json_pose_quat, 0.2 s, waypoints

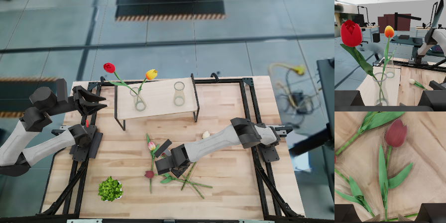R -148 -42 56, 12 12 -99, 73 -68 1, 30. L 77 274 328, 29 -95 -8, -96 -29 0, 30. Camera -302 -28 1035, 43 5 -90, 1 -100 -5
{"right": {"position": [-0.148, -0.042, 0.056], "rotation": [0.031, -0.914, -0.396, -0.080], "gripper": 0.030}, "left": {"position": [0.077, 0.274, 0.328], "rotation": [0.403, 0.591, -0.439, 0.544], "gripper": 0.030}}

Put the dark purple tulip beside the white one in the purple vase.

{"right": {"position": [-0.146, -0.033, 0.035], "rotation": [0.040, -0.918, -0.387, -0.080]}}
